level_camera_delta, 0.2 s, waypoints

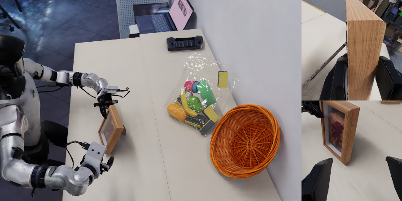R -165 790 484, 25 46 85, 91 18 -37, 59. L -175 850 696, 31 9 -95, -85 -42 -32, 28. Camera 979, 0 73 68, 100 1 0

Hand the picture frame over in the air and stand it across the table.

R493508533509489505501 L483487530499507496472
